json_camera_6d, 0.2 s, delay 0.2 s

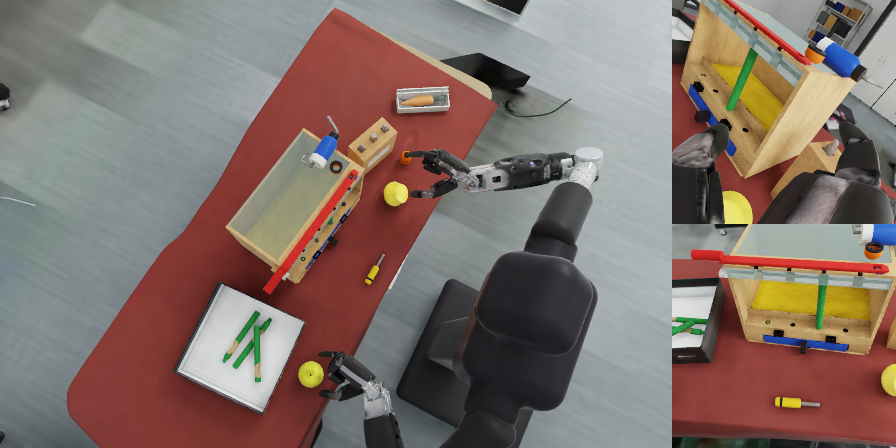R 188 -124 1267, -98 12 15, -16 -96 -25, 83, tips 20 -14 139, 25 92 144, 4 36 87, -12 31 84, -31 30 83. L -33 378 1293, -82 17 55, -4 -97 24, 79, tips 12 -7 139, 12 96 145, 15 37 84, 30 31 80, 47 27 75. Camera 1409, 0 -23 -97
{"right": {"position": [0.188, -0.124, 1.267], "rotation": [-0.114, 0.264, -0.958, -0.156, -0.957, -0.245], "gripper": 0.083, "thumb": [0.020, -0.014, 0.139], "index": [0.025, 0.092, 0.144], "middle": [0.004, 0.036, 0.087], "ring": [-0.012, 0.031, 0.084], "little": [-0.031, 0.030, 0.083]}, "left": {"position": [-0.033, 0.378, 1.293], "rotation": [-0.570, -0.169, -0.804, -0.044, -0.971, 0.236], "gripper": 0.079, "thumb": [0.012, -0.007, 0.139], "index": [0.012, 0.096, 0.145], "middle": [0.015, 0.037, 0.084], "ring": [0.030, 0.031, 0.080], "little": [0.047, 0.027, 0.075]}}

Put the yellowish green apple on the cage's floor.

{"right": {"position": [0.188, -0.124, 1.267], "rotation": [-0.113, 0.265, -0.957, -0.157, -0.956, -0.247], "gripper": 0.088, "thumb": [0.020, -0.013, 0.140], "index": [0.025, 0.092, 0.144], "middle": [0.004, 0.036, 0.087], "ring": [-0.012, 0.031, 0.084], "little": [-0.031, 0.030, 0.083]}, "left": {"position": [-0.052, 0.384, 1.311], "rotation": [-0.571, -0.169, -0.803, -0.045, -0.971, 0.236], "gripper": 0.086, "thumb": [0.012, -0.006, 0.139], "index": [0.012, 0.095, 0.145], "middle": [0.015, 0.037, 0.084], "ring": [0.030, 0.031, 0.080], "little": [0.047, 0.027, 0.075]}}
